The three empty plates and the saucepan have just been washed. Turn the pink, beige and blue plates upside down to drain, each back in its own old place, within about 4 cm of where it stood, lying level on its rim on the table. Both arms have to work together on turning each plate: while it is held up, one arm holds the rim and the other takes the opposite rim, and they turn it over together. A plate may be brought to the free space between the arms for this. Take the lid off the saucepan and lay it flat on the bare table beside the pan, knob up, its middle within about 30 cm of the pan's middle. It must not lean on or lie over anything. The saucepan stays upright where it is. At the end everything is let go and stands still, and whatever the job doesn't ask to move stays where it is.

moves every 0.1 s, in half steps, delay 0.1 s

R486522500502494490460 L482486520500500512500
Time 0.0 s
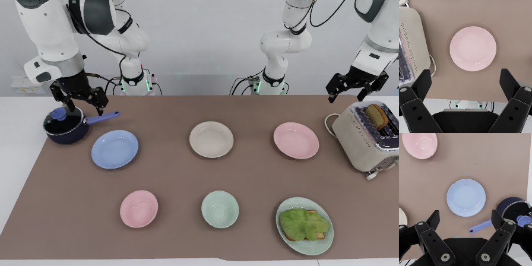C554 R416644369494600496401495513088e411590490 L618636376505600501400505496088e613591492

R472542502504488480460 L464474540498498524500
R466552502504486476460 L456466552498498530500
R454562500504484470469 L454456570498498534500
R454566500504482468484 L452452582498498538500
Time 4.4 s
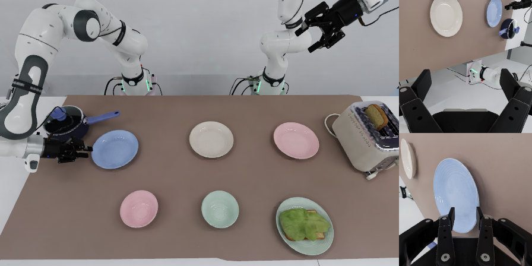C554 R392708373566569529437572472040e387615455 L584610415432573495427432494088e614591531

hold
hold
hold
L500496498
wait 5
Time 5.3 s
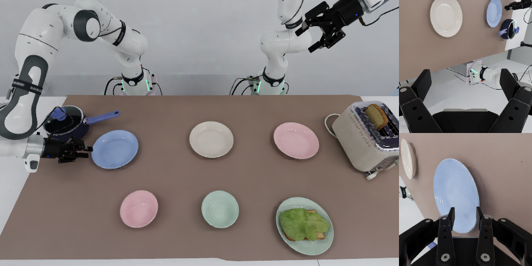C554 R392708373566569529437572472040e387615455 L584610414432573495427432495088e614591531

hold
hold
hold
hold
hold
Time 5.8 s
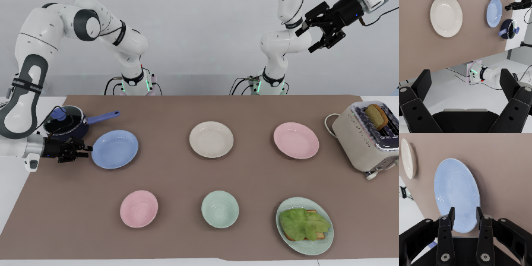C554 R392708373566569529437572472040e387615456 L584610414432573495427432495088e614591531

hold
R500506500
R500512500
R500518502
R502522502
R502522500
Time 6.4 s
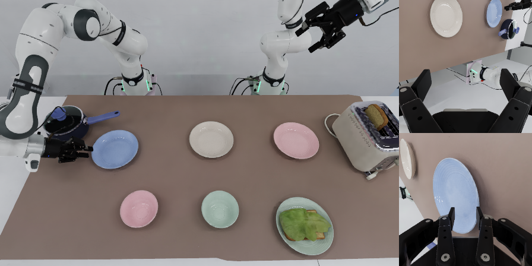C554 R393710374566570529436572472040e387615456 L584610414432573495427432495088e614591531

R502524500
R502524498
R502526498
R502528496
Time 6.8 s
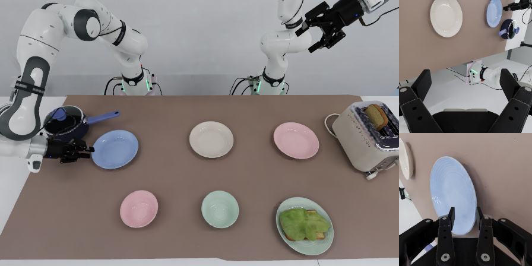C554 R393712374566570529436572472040e387615456 L584610414432573495427432495088e614591531

R502528496
R500530494
R500530494
R500532492
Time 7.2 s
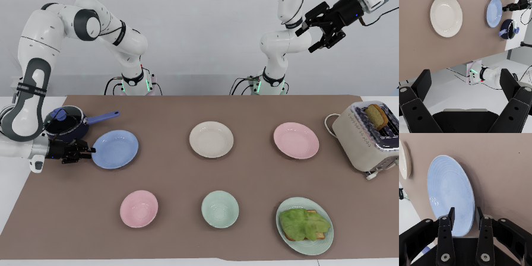C554 R393714375566570529436572472040e387615455 L584610414432573495427432495088e614591531

R500534490
R500536490
R500536490
R498530490
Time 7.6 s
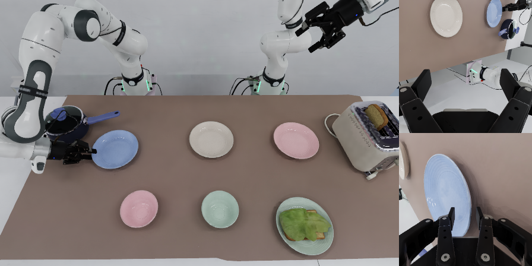C554 R393717375565570529436571472040e387615455 L584610414432573495427432494088e614591531

R498530490
R498530488
R498534488
R500536490
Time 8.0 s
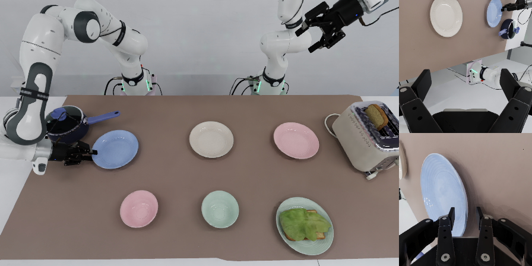C554 R393719375565570529436571472040e387616455 L584610414432573495427432494088e614591531

R500540490
R500500500500500500500
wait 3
R510498504
R520498508
R526496510
R526496510
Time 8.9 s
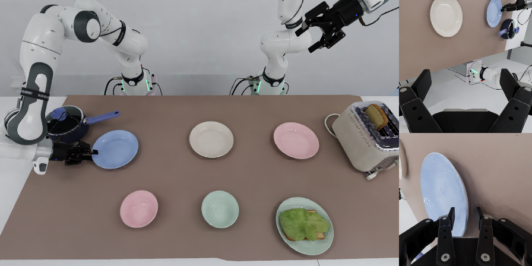C554 R394719376565570529436571472040e387615455 L584610414432573495427432494088e614591531

R524496508
R522496508
R522496506
R522496506
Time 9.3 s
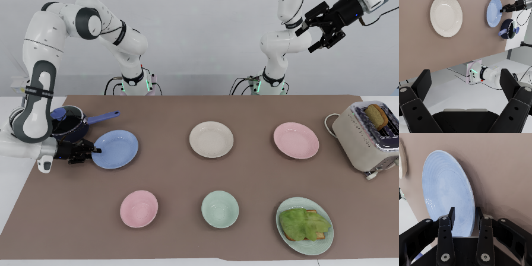C554 R398718378565570529436571472040e389613456 L584610414432573495427432494088e614591531

R520496504
R514496502
R510496498
R506496496
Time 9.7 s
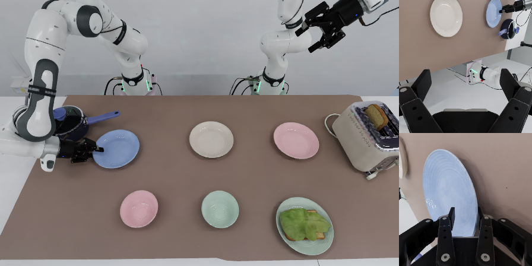C554 R399718378565570529436571472040e389612457 L584610414432573495427432494088e614591531

R506496496
R504496496
R502498498
R502498498
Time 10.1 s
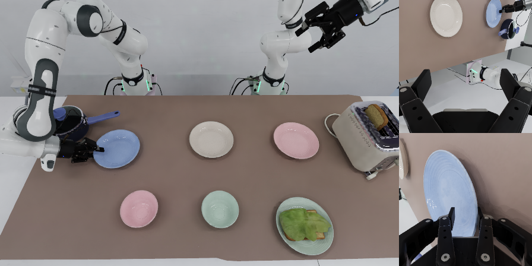C554 R399718378565570529436571472040e389612457 L584610414432573495427432494088e614591531

hold
hold
hold
hold
